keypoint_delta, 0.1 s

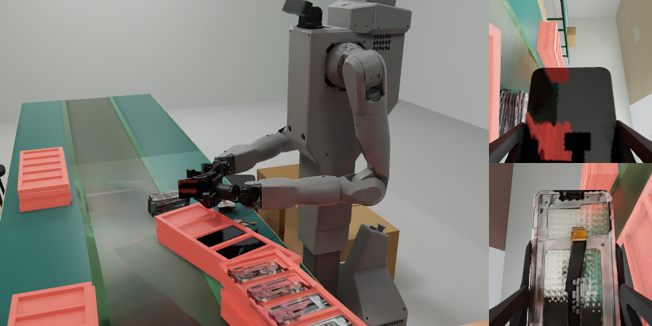R -149 734 1773, -28 0 -96, 1 100 0, 76. L -178 733 1744, -92 3 38, -2 -100 4, 77. Camera 943, 0 34 94, 100 0 0

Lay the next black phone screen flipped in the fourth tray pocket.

R500500500500486500500513500 L500501500500512499500488500
